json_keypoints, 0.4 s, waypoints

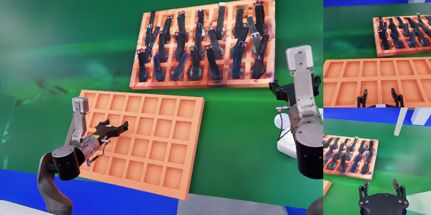R 470 -235 179, 82 10 -57, 13 -99 2, 71. L 380 323 50, 68 -5 -73, -7 -100 0, 71. Camera 147 -204 863, 31 39 -87, 14 -92 -36
{"right": {"points": [371.3, -247.3, 247.2, 463.5, -190.5, 178.6, 475.5, -280.3, 180.2]}, "left": {"points": [297.8, 328.8, 137.9, 376.7, 278.1, 50.4, 382.8, 368.5, 50.4]}}

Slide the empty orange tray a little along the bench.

{"left": {"points": [273.4, 329.7, 122.0, 351.6, 278.8, 34.0, 357.7, 369.2, 33.8]}}
